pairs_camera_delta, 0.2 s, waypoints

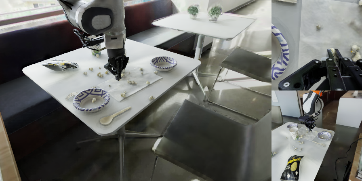R -79 -61 802, 2 81 59, 66 -45 59, 8. Camera 473, -2 -82 -58

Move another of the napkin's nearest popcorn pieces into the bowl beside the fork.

position x=-2 y=-1 z=-6 rotation rx=-1.4 ry=-0.3 rz=+0.1 grip=-1
